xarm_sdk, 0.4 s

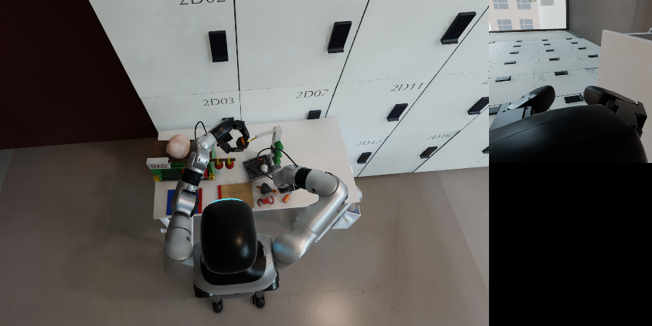R 270 -252 146, 11 -96 -25, 0 25 -97, 32, tips -16 65 127, -16 105 125, -50 44 58. L 389 -46 233, -34 -77 -54, 86 -48 14, 41, tips 11 59 124, 13 109 132, 46 41 54. Camera -126 -34 1085, 46 -1 -89, -7 -100 -2
right.set_servo_cartesian([270.5, -251.6, 146.2, -104.3, 1.5, -174.1])
right.set_gripper_position(290)
right.move_thumb(-15.6, 64.6, 127.4)
right.move_index(-16.4, 105.2, 125.0)
right.move_middle(-50.2, 44.1, 58.4)
left.set_servo_cartesian([389.3, -46.2, 232.6, 165.4, 56.1, 48.6])
left.set_gripper_position(365)
left.move_thumb(10.9, 59.5, 124.1)
left.move_index(13.2, 109.1, 131.5)
left.move_middle(46.0, 40.6, 54.3)

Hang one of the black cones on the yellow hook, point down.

right.set_servo_cartesian([270.5, -251.5, 146.4, -104.2, 1.5, -174.2])
right.set_gripper_position(350)
right.move_thumb(-15.6, 65.0, 127.3)
right.move_index(-16.2, 104.6, 124.8)
left.set_servo_cartesian([389.0, -59.9, 229.3, 165.9, 55.7, 49.0])
left.set_gripper_position(0)
left.move_index(13.2, 109.3, 131.5)
